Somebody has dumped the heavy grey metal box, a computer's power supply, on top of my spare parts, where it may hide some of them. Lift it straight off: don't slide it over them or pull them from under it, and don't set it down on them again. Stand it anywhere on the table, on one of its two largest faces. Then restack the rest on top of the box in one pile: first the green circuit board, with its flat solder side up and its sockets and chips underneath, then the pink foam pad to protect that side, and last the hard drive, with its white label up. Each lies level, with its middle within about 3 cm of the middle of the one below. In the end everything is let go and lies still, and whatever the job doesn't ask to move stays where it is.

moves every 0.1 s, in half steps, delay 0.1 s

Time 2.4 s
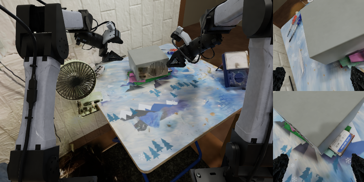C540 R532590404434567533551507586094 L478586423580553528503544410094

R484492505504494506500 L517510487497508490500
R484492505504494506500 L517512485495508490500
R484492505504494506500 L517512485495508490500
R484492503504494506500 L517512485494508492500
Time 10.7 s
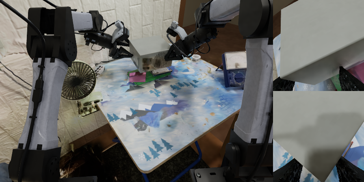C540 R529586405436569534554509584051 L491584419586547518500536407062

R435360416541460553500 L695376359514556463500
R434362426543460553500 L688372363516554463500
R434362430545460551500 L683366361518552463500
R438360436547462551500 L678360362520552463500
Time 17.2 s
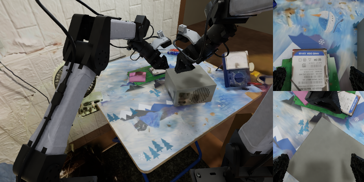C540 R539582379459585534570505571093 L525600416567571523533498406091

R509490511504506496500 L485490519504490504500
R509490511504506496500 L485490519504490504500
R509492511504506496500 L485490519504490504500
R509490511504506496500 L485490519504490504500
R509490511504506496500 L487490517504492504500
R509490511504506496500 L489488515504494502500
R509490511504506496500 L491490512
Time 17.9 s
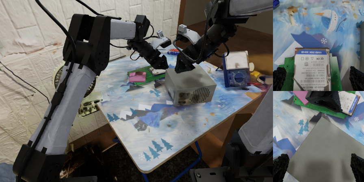C540 R539582379459585534570505571093 L524600417565571525536500407091

R509490511504506496500 L492492508
R507492510504504496500 L492494508
R506494508504504496500 L494494508
R504496506 L494492508
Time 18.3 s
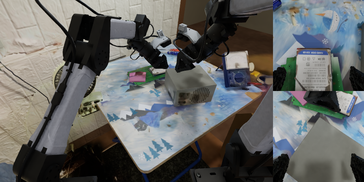C540 R539581380461585536571503570093 L524600417565572525536500407091

R504496504 L492492508
R502496502 L492494506
R502496502 L492494506
R502496502 L492494506
L492494506
R502496502 L490502507
L488512507
L484526507502496500500
L482540507
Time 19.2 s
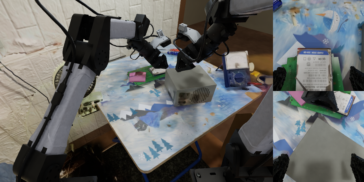C540 R540581380462585536572503570093 L524600417565571526536500407091

L484544507
L487532513506496498500
L493524516508496498500
L495528512506498498500
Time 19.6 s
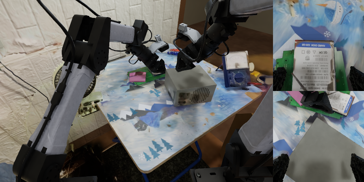C540 R540581381462585537572502570093 L522606417564572526538499407091

L493528510504498500500
L494530508
L490538501498498502500
L488542497496498504500
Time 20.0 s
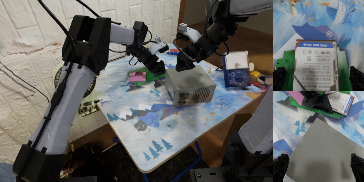C540 R540581381462585537572502570093 L522607417564572527538500407091

L490538499
L490530499
L490524501498498502467
L492522502498498502467
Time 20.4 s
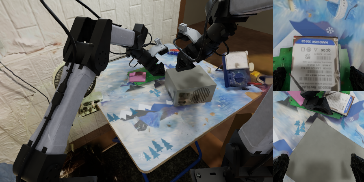C540 R540581381462585537572502570093 L522609417563573526538500408083

L492522502500498502483
L492522500498498500491
L492522500498498500491
L492522500498498500492
L492522500
L492522500
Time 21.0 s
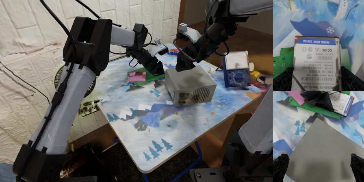C540 R540581381462585537572502570093 L522609418563573526538500408067

L496488502502500500490
L498456504504500498490
L494404498506502496490
L490352493510502495490
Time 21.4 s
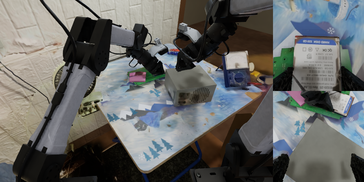C540 R540581381462585537572502570093 L522609418563573527539500408067

L457322489510498495490
L430296494514494493490
R485498509496504496500 L389310507518484493490
R471496518492508492500 L359352510514478497490
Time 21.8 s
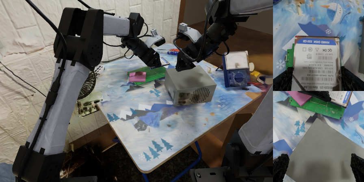C540 R540581381462585537572502570093 L515595417562573529542499409067

R439498540485516483500 L345402505506476500490
R423516552471528474500 L345430505502476502490
R408548557462542472500 L350432503504476502490
R409568551458554469500 L354418501508478502490
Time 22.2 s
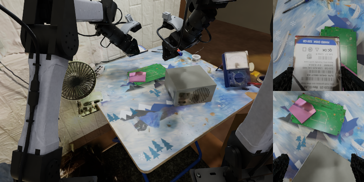C540 R526574391469586540574496567093 L489585421556573539557499418067

R415584543459566474500 L360410504510478503490
R419590541461574478500 L363408506510480503490
R430596532465580486500 L394420504510486503490
R436598526466584492500 L422424503510490503490
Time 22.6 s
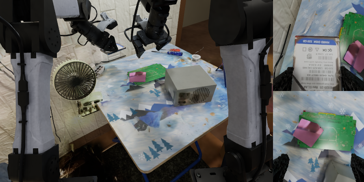C540 R502580404485593535589498545093 L461581423547575545571497430067

R463608508468574494500 L466434498512498503490
R484614499472562494500 L492442496512504503490
R511618485475544490500 L506446494512506503490
R521612483479528489500 L506444496512506503490
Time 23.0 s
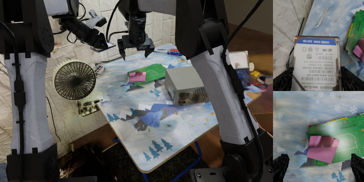C540 R494590407491595530599504517093 L456580423545576547574497433067

R521590485485516489500 L508444496512506503490
R519578487487508487500 L508442498514506503490
R517564491489506489500 L508442500514506503490
R517558491489504489500 L506442500514506503490
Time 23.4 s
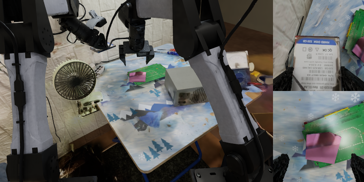C540 R494594406493596528599504511093 L456580423545576546574497433067

R517560491489504487500 L508442500516506503490
R517560489489502487500 L508442500516506503490
R517560489489502487500 L508442500516506501490
R517560489489502487500 L508442500516506501490
R517560489489502487500 L508442500516508501490
R517560489489502487500 L510442501516508501490
R519560489489502487500 L510442501516508501490
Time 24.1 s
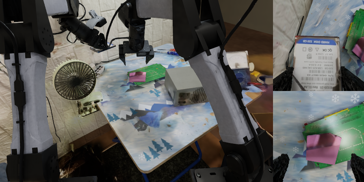C540 R494594407493595529599504511093 L456580423545577546574497433067

R517558487489502489500 L510442501514508501490
R513544489490502491500 L510442501514506501490
R508526494494500494500 L510442501514506501490
R506520496496500496500 L510444501514506501490
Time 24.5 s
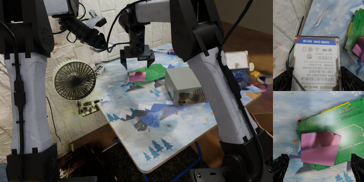C540 R495598406496596526599501510093 L456580423545576546574497433067

R506520496496500496500 L510444501514506501490
R506520496494500496500 L510444501514506501490
R506520494494500496500 L510444501514506501490
R506520494494500496500 L510444501514506501490
R506518494494500496500 L508444500514506501490
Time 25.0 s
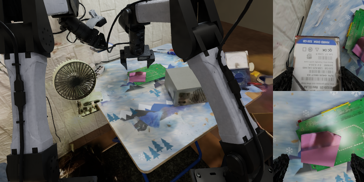C540 R495599406496596526599501510093 L456579423545576546574497433067

R506518494494500496500 L508448500514506501490
R506518494494500496500 L508458498510504501490
R506518494494500496500 L508472498506504498490
R506518494494500496500 L508480498
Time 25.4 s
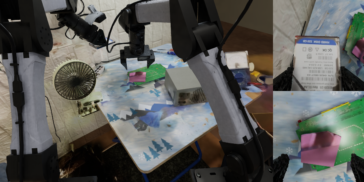C540 R495599406496596526599501510093 L456575423545575549573501432067

R506516496496500496500 L508484498
R506508496 L508484498
R504500496 L508486498
R504498496 L508486498
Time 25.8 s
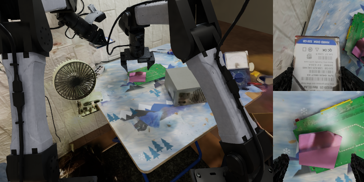C540 R496601406497597525600500510093 L456575423545575549573501432067

R504498496 L508486498
R502516494 L508486498
R500534494 L508486498
R500544494 L508486498
R496538498 L508486498
R494528504 L506486498
R494524506 L506488498
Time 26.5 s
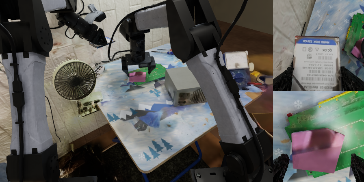C540 R497607404499597523600499510093 L456574423546574549572501431067

R496526502500500500500 L504492498
R498528498
R500530492496500498500
R503532488494500498500 L500504500
